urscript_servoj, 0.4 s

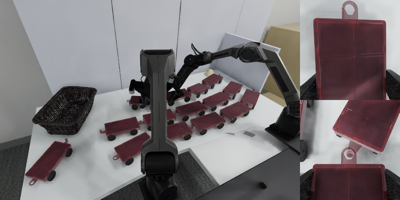R joints 31 134 -103 38 49 -79, 401 55 62, 2 58 -82, 100 -6 -2, 74. L joints -24 124 -82 27 37 -104, 455 177 42, 38 13 -92, 84 -47 28, 73. Camera -229 435 569, 74 -33 -58, -41 -91 0
servoj([0.5334, 2.3474, -1.7925, 0.6659, 0.8480, -1.3834]) # right
rq_move(65) # right
servoj([-0.4150, 2.1657, -1.4257, 0.4748, 0.6386, -1.8223]) # left
rq_move(68) # left

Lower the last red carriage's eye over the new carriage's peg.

servoj([0.5368, 2.3586, -1.7994, 0.6684, 0.8403, -1.3832]) # right
rq_move(96) # right
servoj([-0.4150, 2.1643, -1.4249, 0.4753, 0.6407, -1.8228]) # left
rq_move(96) # left
